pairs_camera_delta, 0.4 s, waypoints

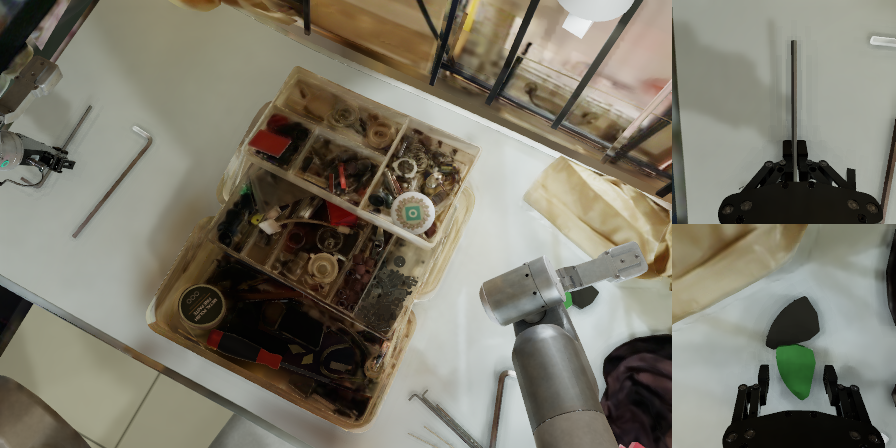R 321 113 1112, 41 13 90, 33 90 -28, 50. L -437 -109 1184, 17 -5 98, 89 44 -13, 4. Camera 1135, 0 -29 -96

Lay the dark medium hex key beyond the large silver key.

R: position x=+8 y=+4 z=+16 rotation rx=-0.3 ry=+0.2 rz=-0.1 grip=-3 | L: position x=+3 y=+1 z=+4 rotation rx=-0.1 ry=+0.0 rz=-0.5 grip=+16
